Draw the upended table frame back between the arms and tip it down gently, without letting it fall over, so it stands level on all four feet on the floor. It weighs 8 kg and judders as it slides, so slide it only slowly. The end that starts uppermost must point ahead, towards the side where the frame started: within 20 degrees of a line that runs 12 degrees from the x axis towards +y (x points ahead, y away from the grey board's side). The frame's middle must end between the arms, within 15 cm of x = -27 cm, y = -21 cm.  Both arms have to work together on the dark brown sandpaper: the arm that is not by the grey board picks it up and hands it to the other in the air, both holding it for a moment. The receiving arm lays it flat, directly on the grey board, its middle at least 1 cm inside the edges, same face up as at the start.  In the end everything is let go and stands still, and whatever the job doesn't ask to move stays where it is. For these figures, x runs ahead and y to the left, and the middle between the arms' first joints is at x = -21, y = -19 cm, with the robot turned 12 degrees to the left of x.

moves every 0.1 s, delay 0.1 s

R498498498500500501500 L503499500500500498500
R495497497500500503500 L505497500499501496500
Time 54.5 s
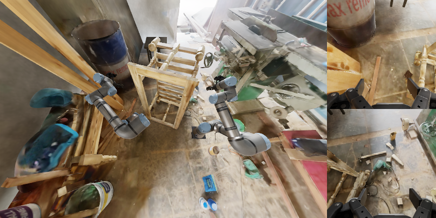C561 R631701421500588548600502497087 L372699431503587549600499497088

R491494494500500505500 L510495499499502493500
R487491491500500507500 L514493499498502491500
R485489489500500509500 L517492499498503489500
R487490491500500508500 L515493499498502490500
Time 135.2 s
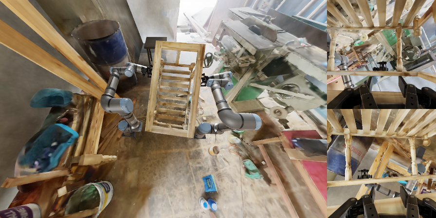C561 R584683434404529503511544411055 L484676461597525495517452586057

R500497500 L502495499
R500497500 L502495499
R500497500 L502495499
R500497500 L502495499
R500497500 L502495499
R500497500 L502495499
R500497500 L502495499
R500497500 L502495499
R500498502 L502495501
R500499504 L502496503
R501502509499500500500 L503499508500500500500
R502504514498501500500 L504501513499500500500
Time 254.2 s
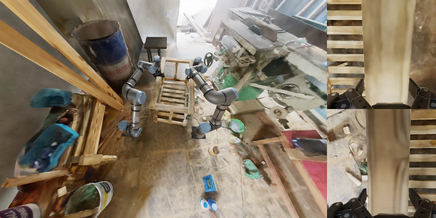C561 R593732482502600496401503515087 L483734498504600505401503515088

R500500500501500501487 L499501500500500500490
R500500500500500500487 L499500500500500500490
R501499500500500500490 L499500501500500500492
R501499499500500500493 L500499501500500500492
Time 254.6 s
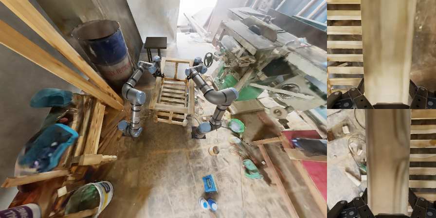C561 R593732482502600496401502515078 L483734498504600505401503515082

R501499499500500500493 L500499501500500500495
R501499500500500500495 L500499500500500500495
R500499500500500500494 L500499500500500500495
R500499500500500500495
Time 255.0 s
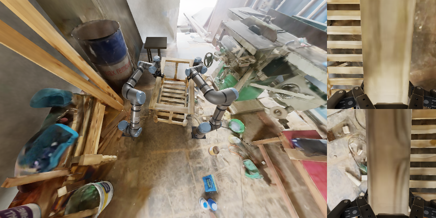C561 R593732482502600496401502515071 L483734498504600505401503515074

R500499500500500500493 L500500500500500500494
L500500500500500500494
R500499500500500500483 L500500500500500500484
L500500500500500500484
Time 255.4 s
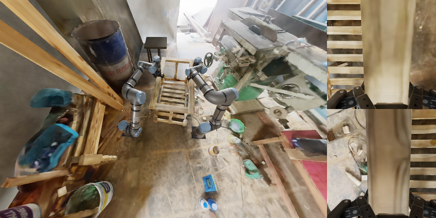C561 R593732482502600496401502515071 L483734498504600505401503515073

L500500500500500500484
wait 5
L500499501
hold
R500498500 L500498501
R500498500 L500497501
R500497501 L500497501
R500497501 L500496501
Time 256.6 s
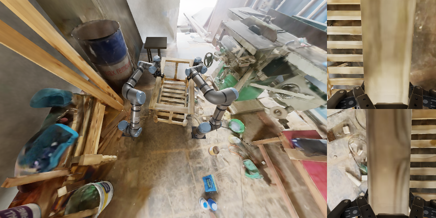C561 R593732482502600496401503515070 L483734498504600505401503515073

R500496501 L500495501
R499496501 L500495502
R499495501 L500494502
R499495502 L500493502
